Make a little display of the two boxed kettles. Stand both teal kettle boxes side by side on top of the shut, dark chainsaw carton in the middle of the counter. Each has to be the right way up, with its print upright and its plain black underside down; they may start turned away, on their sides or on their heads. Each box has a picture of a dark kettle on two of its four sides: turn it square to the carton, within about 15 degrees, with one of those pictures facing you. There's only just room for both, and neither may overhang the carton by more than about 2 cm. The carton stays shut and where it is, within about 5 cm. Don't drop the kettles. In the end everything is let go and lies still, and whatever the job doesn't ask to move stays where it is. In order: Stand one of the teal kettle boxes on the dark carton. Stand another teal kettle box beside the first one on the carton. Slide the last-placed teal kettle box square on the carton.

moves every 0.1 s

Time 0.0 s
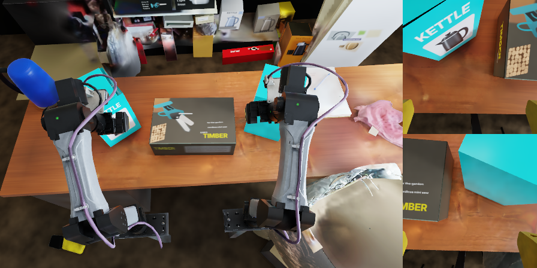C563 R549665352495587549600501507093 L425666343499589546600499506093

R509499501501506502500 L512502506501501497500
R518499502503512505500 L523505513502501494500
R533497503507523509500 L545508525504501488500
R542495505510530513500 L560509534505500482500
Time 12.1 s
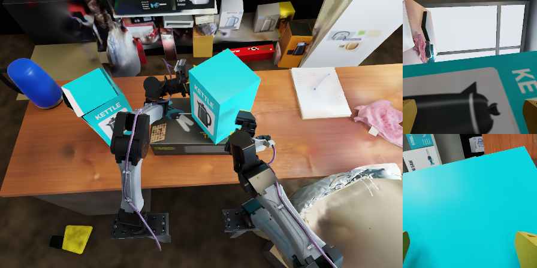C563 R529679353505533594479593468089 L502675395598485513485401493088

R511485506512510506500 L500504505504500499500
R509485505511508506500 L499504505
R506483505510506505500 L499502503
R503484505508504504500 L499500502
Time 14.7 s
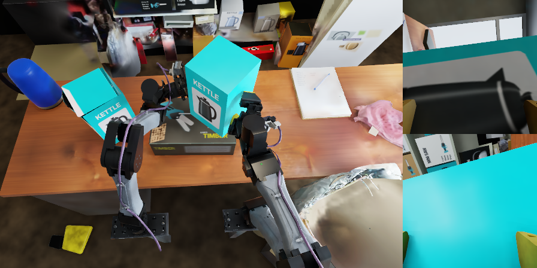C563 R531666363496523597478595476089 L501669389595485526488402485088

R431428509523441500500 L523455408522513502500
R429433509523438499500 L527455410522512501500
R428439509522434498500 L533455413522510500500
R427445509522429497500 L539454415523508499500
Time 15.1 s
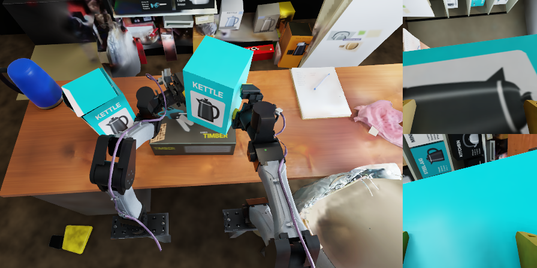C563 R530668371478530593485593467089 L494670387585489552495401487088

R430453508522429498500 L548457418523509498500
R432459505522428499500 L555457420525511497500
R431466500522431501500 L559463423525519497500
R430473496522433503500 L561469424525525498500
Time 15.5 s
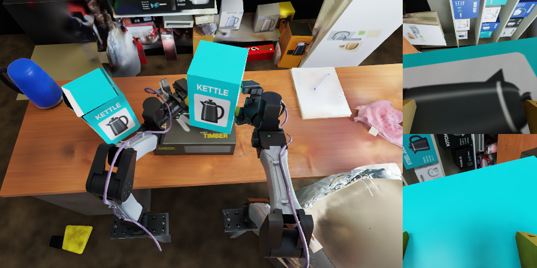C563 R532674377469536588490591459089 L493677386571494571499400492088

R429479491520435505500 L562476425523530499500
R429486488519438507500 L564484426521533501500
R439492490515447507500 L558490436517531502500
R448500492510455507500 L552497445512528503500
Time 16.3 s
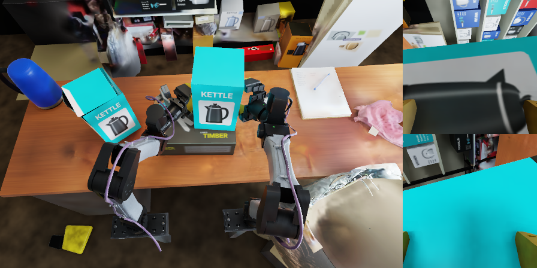C563 R533679383455533583498592462089 L492681385566493575501401490088

R506500501503495499500 L494489490507501500500
R502499501502495499500 L495489489507502500500
R499498501502495499500 L498490488507502500500
R497498501502496500500 L498490488506503501500
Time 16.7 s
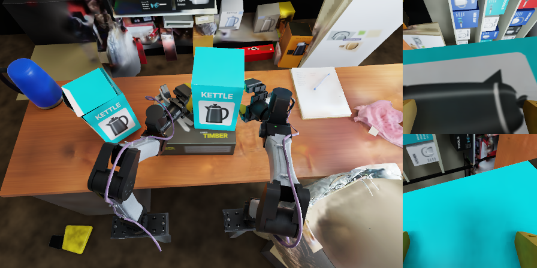C563 R534679383455533583499593462089 L492680385566492575501401489088

R498497501502496500500 L498491489506503501500
R498497501502496500500 L498491489506503501500
R498498501502497500500 L499491490505502501500
R499497501 L499490492505502500500
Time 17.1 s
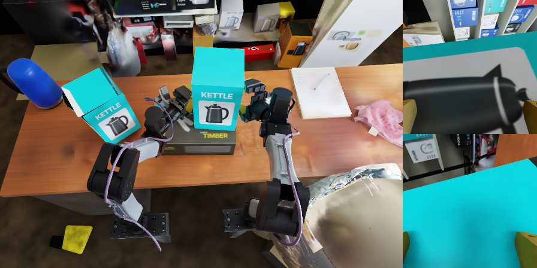C563 R534679383453532582499593463089 L492681384567491574501401487088

R499496501 L500490495504501500500
R500497501 L500494497
R501498501 L500498499
hold
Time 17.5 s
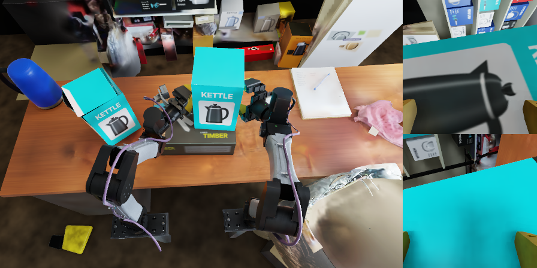C563 R534679383452531582499593464089 L492678383567488573501401483088

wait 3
R510489499502503498500 L496497500501500501500
R520480498504507496500 L492492500502500502500
R534460493510511489500 L482483499505499504500
R542445487514515483500 L474477499506498507500
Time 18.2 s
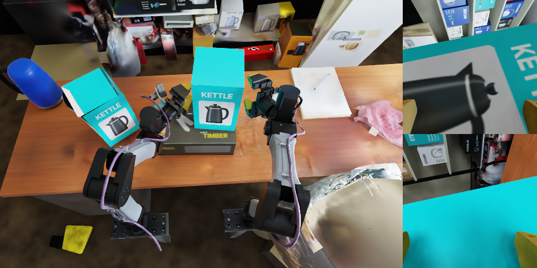C563 R541671384458527587502596472089 L488673382568485572503403477088

R536430482518514472500 L465476498505497508500
R527425480519513464500 L462477496503497509500
R507433482518508457500 L460482496500496509500
R494444483516505453500 L460485496497495508500
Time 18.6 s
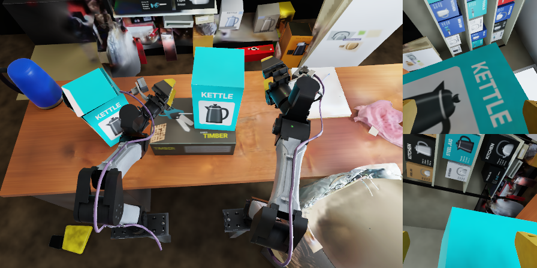C563 R548642380473511596534594499089 L474662378564483575512406469088

R479457487514502451500 L460488496495494506500
R466462489513498450500 L459488497493494505500
R457468490514496449500 L458487498493493504500
R453471490515496449500 L457485498493492503500
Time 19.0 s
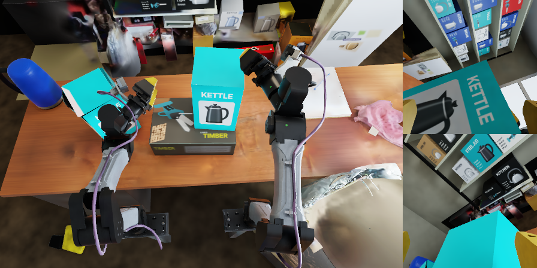C563 R534626377468502595572565523089 L460656375558487580520406471088

R447478491516495449500 L455483498494491502500
R445483493517495449500 L453483497493490502500
R442492496519495449500 L450482496493488501500
R439500500519496450500 L449481495493487501500
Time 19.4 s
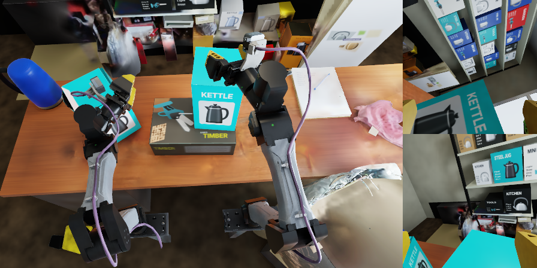C563 R514616372456496589587523544089 L445650373549490586525407475088

R435508501521497450500 L446482493493486501500
R432508502525498450500 L442484493493485500500
R433513503527502451500 L440487491492484499500
R433514505530504453500 L439490490491483498500
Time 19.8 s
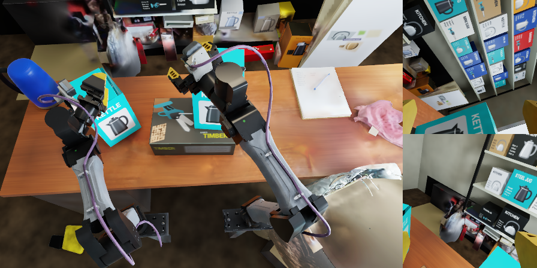C563 R487621370442500582578470555089 L426643368533492594531407482088

R438522509531508456500 L439494489490483497500
R442530514531512457500 L439498489489483496500
R451544520528516459500 L439507490487484493500
R456557524525519460500 L440515491486485491500
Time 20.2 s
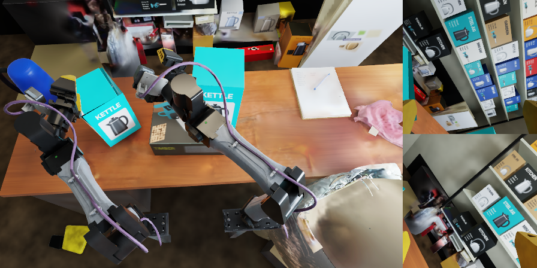C563 R460632372442499582551422535089 L404640362511499599533406495088

R466567529521520462500 L441528495484487487500
R473568531519520464500 L443538497483488483500
R480568533517517468500 L450546500482490480500
R484567534515514472500 L456550501482492478500
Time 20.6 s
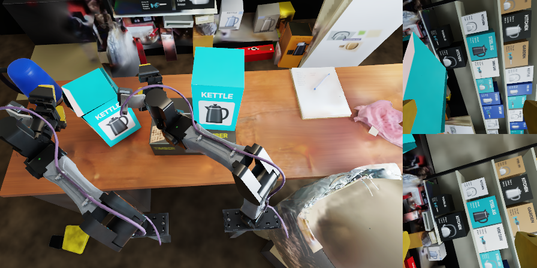C563 R447656382453503588521403514089 L387650359498512599519403512088

R484567537513507476500 L465555504482495476500
R482566539510501479500 L470559506483497474500
R474562539508490483500 L481565510482500471500
R467555541506481487500 L489568513482502469500
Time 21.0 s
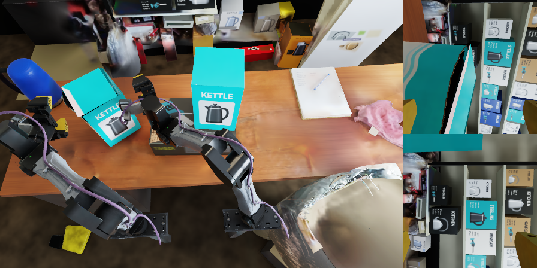C563 R441679392454507589498400507089 L379665360498526597500403526088

R456540532503468495500 L500567516482504468500
R447531520500458499500 L508564518483506468500
R450523502497456502500 L513552517486506472500
R455521490494457502500 L518541517488507475500
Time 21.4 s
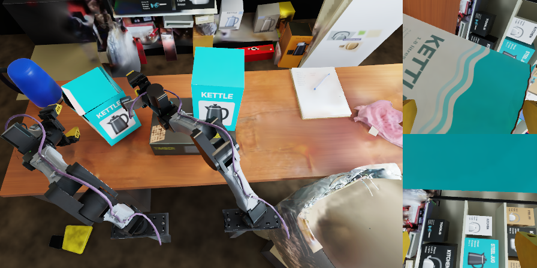C563 R428690405426506567494400502089 L378686364511539591474413541088

R466522482492466500500 L517528513491506481500
R473523480491473499500 L513519511493505484500
R484523484490483498500 L509513508495503488500
R491523490490490497500 L506509506496502490500
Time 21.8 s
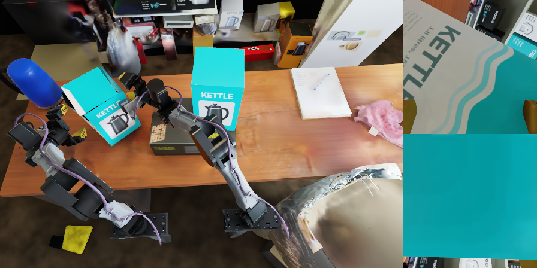C563 R421689401412504547496400500089 L381691366518541589469416545088

R496523495490495497500 L505508505496501491500
R498523498491498497500 L504508505496501491500
R499523500491499497500 L504508505496501492500
R500524500491500497500 L504508505496501492500
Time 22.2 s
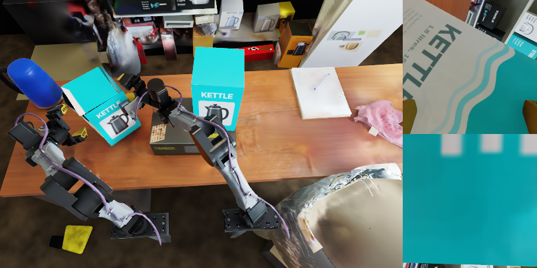C563 R420691399410506542495400502089 L381691366519541589467417545088

R500521501492500497500 L504508504496501493500
R501514501494501498500 L503505502497501495500
R501507500496501499500 L502502500498500497500
hold
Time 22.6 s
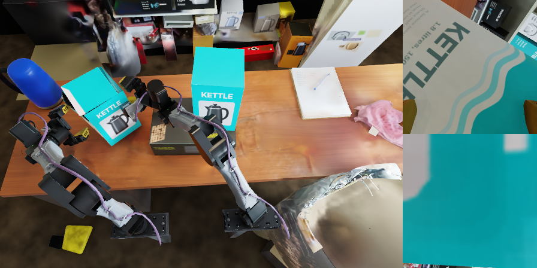C563 R420695399410511542492401508089 L382693367522543588463421548088

hold
hold
hold
hold
R491500494502498501500 L513500508501502497500
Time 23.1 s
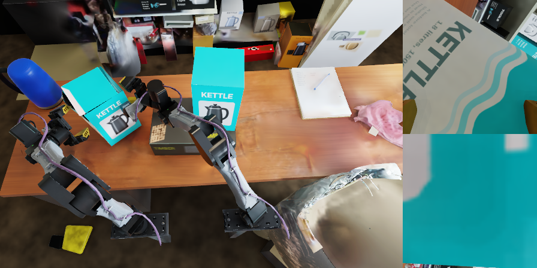C563 R420696399410511542492401509089 L383693367523543588462421548088

R482502487503496501500 L526501516501504493500
R467502466502487501500 L535498516503509491500
R454501446502479502500 L537496511504512491500
R445481425506470506500 L542489507508516491500
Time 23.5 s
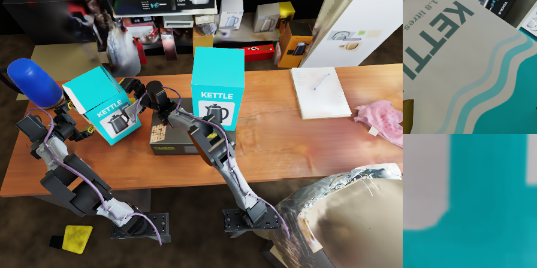C563 R419697398410512542492401509089 L387692371527541587460423549088

R434465403510462509500 L553479508512522491500
R436435400516460513500 L554461508516524493500
R439406396522457518500 L556443507520527495500
R441393393522456518500 L555429504520528494500
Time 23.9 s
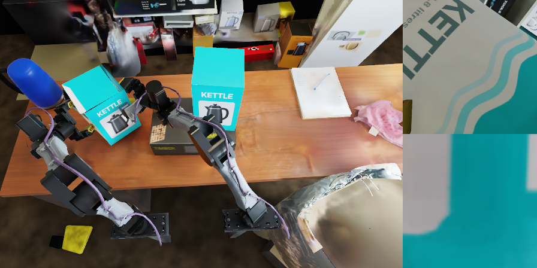C563 R418695399410511541492401509089 L388690372528540587460422549088

R443381389521456517500 L555416501520528493500
R448375380520457516500 L559410494519529492500
R454374371519459514500 L562410487517530489500
R462373364519461514500 L569408481516531488500
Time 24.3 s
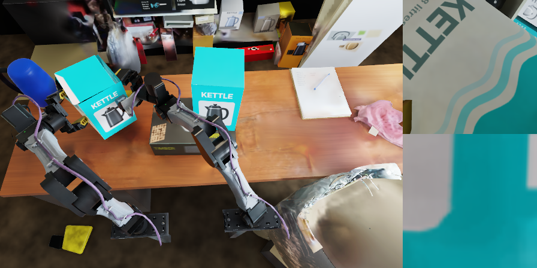C563 R419681398409507541496400507089 L388675372532538587464420548088

R467374360519464514500 L574408478516531487500
R476382357518467514500 L583414475514532486500
R482390357516470513500 L591419472512532485500
R489399360516472513500 L600425472512534483500
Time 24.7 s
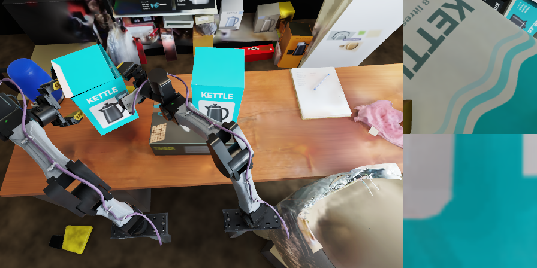C563 R429664389412505548497400505089 L395658367540538583471419551088

R493405365515473513500 L608430473511535481500
R499415375515477514500 L615437476511537480500
R502420383514479514500 L618440475510537479500
R503426391514481515500 L620445475509538478500
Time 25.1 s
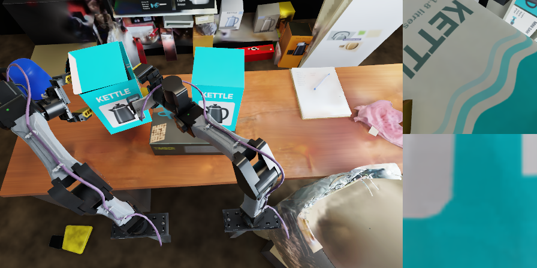C563 R447657381424507565496400506089 L410652366553540575480420556088

R503430398514482515500 L621447473508539477500
R502437405514484516500 L621452473507540477500
R501444412514486517500 L621458472506541476500
R490455420514484517500 L610469473504540475500
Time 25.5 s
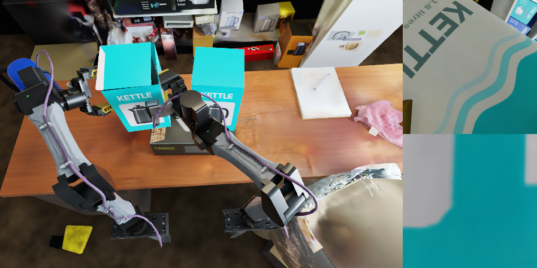C563 R470655374444507583498400507089 L430650368567540562494420559088

R478463428513481516500 L598478473502537474500
R459471435513473514500 L579486474500531473500
R447474441513467513500 L567489473499526473500
R438483446512462510500 L558492472498521474500
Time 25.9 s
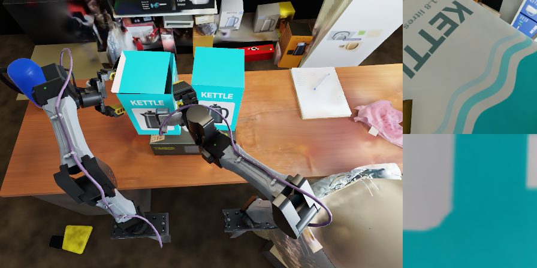C563 R478662370456511589498401511089 L438657370575542551502422563088

R434491448510461508500 L554493474497519475500
R441495457507466505500 L546493478497516480500
R448499466505471502500 L538492482497513484500
R465498478504482501500 L525498487497510488500
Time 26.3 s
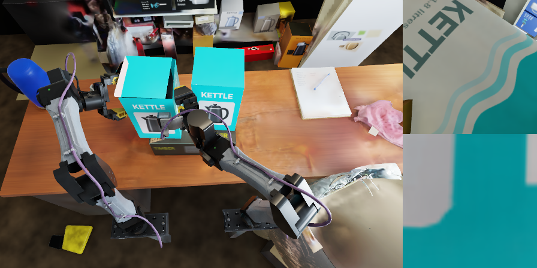C563 R478667369456511589498401512089 L438662370577542549503422563088

R482498489504492500500 L512504492498507493500
R496497493504497500500 L501505495498505495500
R510496497504502500500 L490507496498503498500
R509496497503501501500 L492505494497502498500
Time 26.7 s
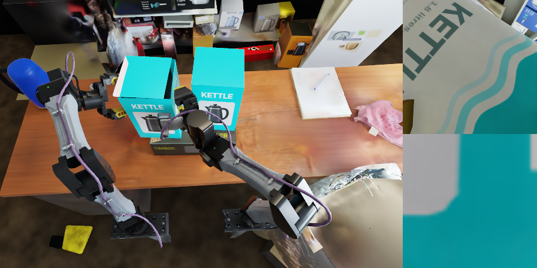C563 R479668369457512589497401512089 L437663371579541546504422562088

R507495496504501501500 L495504493498501498500
R504492495504500501500 L497503493
R504490495504500501500 L498502494
R504489495505499502500 L498502495
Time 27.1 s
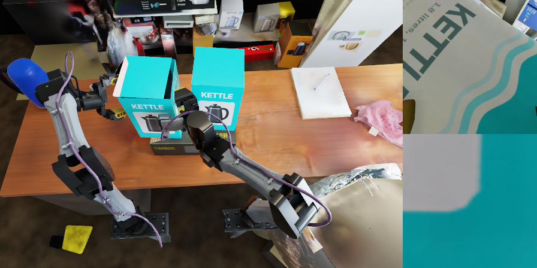C563 R479669369457513589497401512089 L437663370579541546505422562088

R503489495505499502500 L498502495
R503489496504500502500 L498502496
R502488498504500502500 L499502497
R501490499503500501500 L499503499
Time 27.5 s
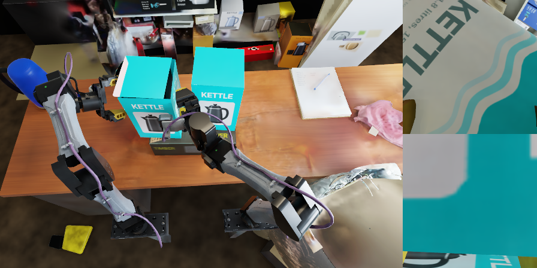C563 R480667368457511590498401511089 L437663369580540545504422563088

R500494499 L499503500
R499498500 L499503500
R500499500 L499503500
L500503500
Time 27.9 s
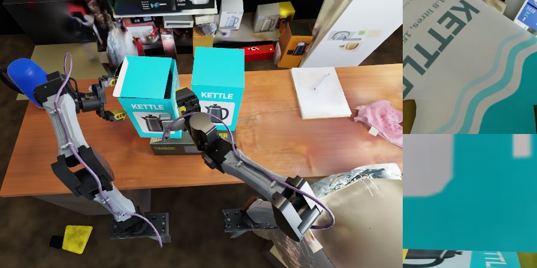C563 R480666368457509590498400509089 L437663369580540545503422563088

L500502500
hold
hold
hold
R500500494 L500510501
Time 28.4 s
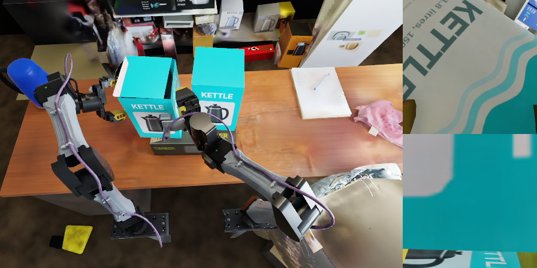C563 R480666368457509590498400509089 L437664369580540545503423564088

R501500488 L500521502
R503501477 L500529502
R504505468 L500527503504501503500
R505510463498501498500 L499523504506501504500
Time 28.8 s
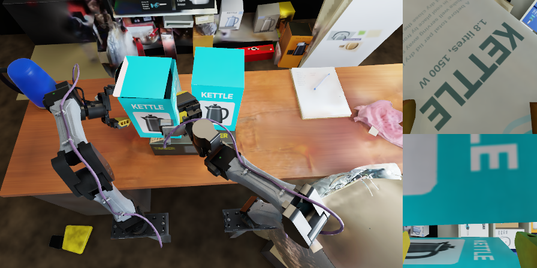C563 R480662360454504589502400505088 L437675368581540542501427568088

R507514462496502497500 L499522504507501505500
R509518462495503496500 L500523504507501505500
R510520463494504495500 L500524504507501505500
R510521469494505495500 L509512503507501504500
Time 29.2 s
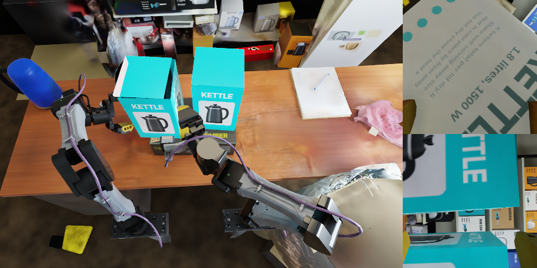C563 R481660346452501588503400503088 L437685368581540542501427568088

R510522474494505494500 L517501502507502502500
R509522483494506494500 L522491503506502502500
R508522489494505494500 L527484503506502501500
R507521496495505494500 L531484503505502501500
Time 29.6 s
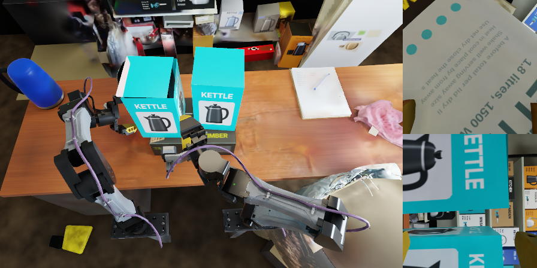C563 R483660340453502588503400504088 L440687369581540543501426567088

R505521500495504495500 L532486503504502500500
R503520501495503495500 L531487505505501501500
R501518500495502495500 L530487506505501501500
R501518500495502495500 L527488507505500502500
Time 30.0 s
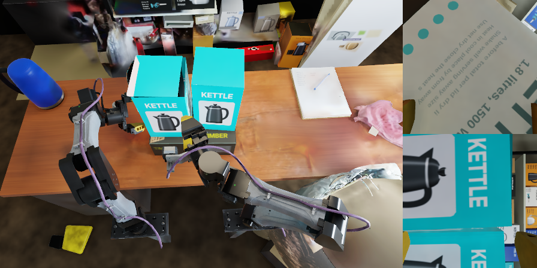C563 R484661340455503589502400504088 L448687370582539542500426568088

R501517500496501496500 L524488508505500503500
R500514500496501496500 L517490509505498505500
R500511500497501497500 L511491509506497506500
R500506500 L510490507506498505500
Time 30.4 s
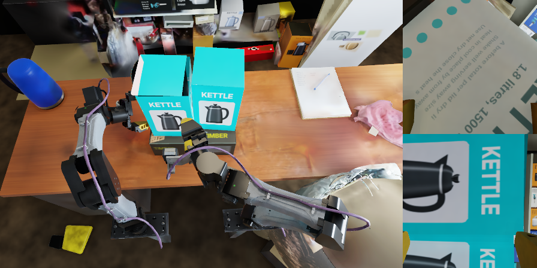C563 R485665339456507590499400507088 L450687372580540544500426568088

R499502501 L510490505506499504500
L506489504506501503500
L502488503506501503500
L488488503506501503500
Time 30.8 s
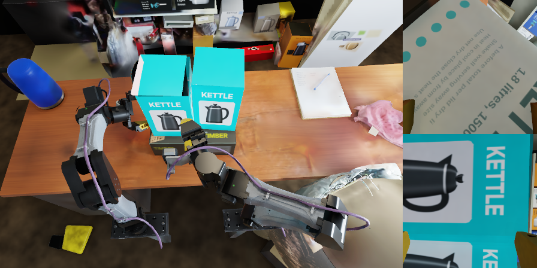C563 R484666340457509590498400508088 L450688373579541545499426568088

R500498500 L474488503506501503500
R500497500 L463488503505502502500
R500498500 L458491501504502502500
R500498500 L470494497503503501500
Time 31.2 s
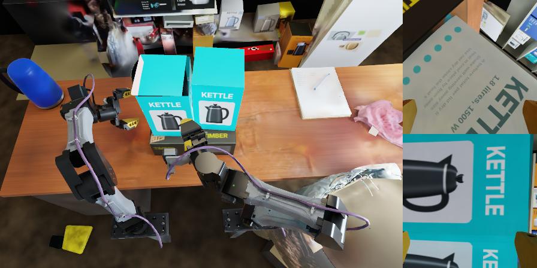C563 R484666340457509590498400508088 L437686374578541547500425566088

R500498500 L482493494503504501500
R500498500 L494492494503504501500
R500498500 L499491497503503501500
R500498500 L500492499503502501500
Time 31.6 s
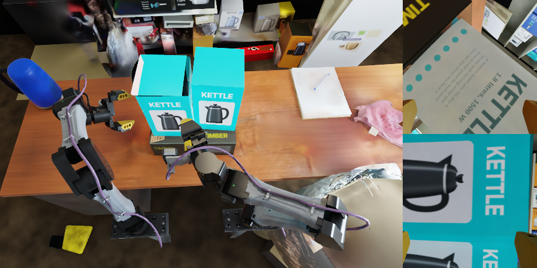C563 R484666340457509590498400508088 L435687372579541546501425566088

R500498500 L500492501503501501500
R500498500 L499492503503501501500
R500498500 L499492503
R500498500 L499493503
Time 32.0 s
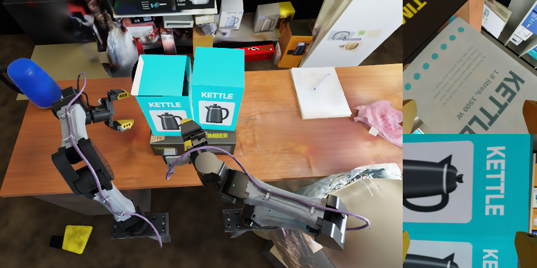C563 R484666340457509590498400508088 L435685372579541546503423564088

R500498500 L500497501
R500498500
R500498500
R500498500
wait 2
L508500504
L517500507
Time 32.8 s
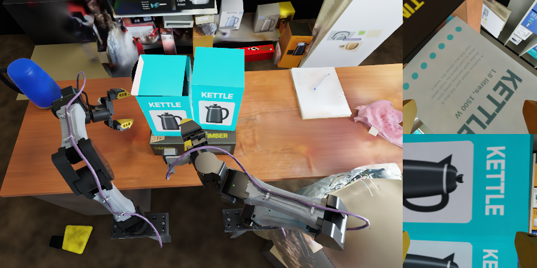C563 R484666340457509590498400508088 L435685373579541546502423564088

R500498500 L529501511
R500498500 L539502512
L538498510
L529493511504498504500
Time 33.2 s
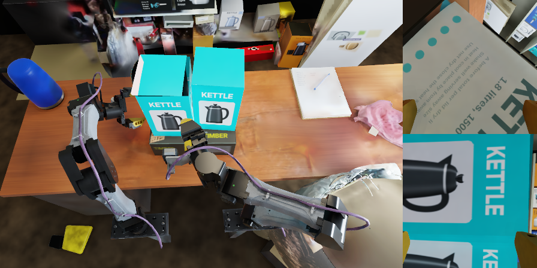C563 R484666340457509590498400508088 L446687376582539542502425567088

L524491507504498503500
L525492501503500502500
L524494497
L522495496502500501500
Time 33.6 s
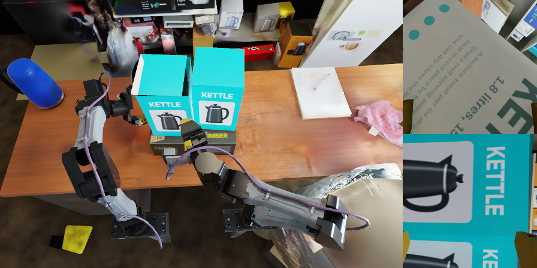C563 R484666340457509590498400508088 L450686377582539543501425566088

L521495495503501501500
L520495495502502501500
L515496496502501502500
L511497496502500503500
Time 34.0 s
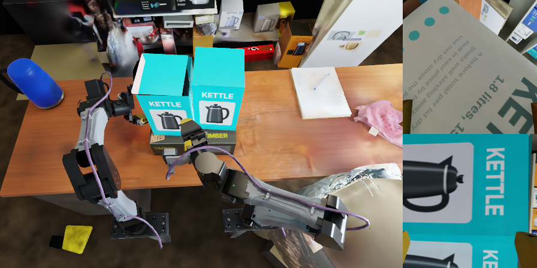C563 R484666340457509590498400508088 L451686378580540545501424566088

L507497496502500503500
L503497496503500504500
L493497497503500503500
L482497498503500503500
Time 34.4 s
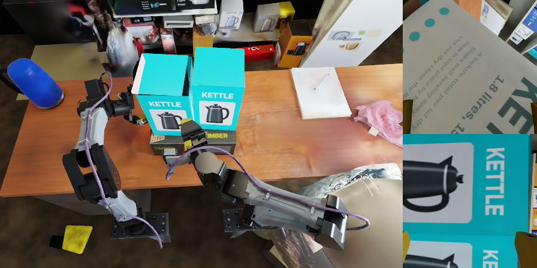C563 R484666340457509590498400508088 L451686378580540545502424565088

L470497500502500503500
L461498502502500502500
L467501500
L478503496
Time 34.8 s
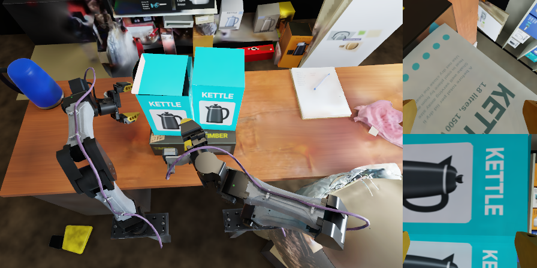C563 R484666340457509590498400508088 L438685379578541547502423564088

L492501494
L499500495
L501499496
hold
